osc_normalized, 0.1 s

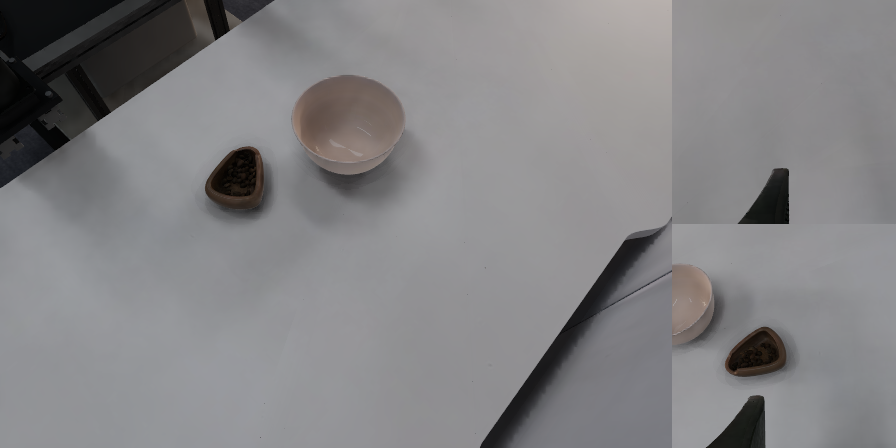R 125 -290 284, 75 12 -65, 6 -99 -12, 99. L 131 285 295, 74 -10 -67, -11 -99 3, 86. Camera 611 -330 545, -30 34 -89, 75 66 0

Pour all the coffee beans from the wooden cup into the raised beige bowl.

[0.037, 0.021, -0.024, 0.055, 0.091, -0.025, -1.00, 0.056, -0.051, -0.008, -0.001, 0.080, -0.069, -0.56]
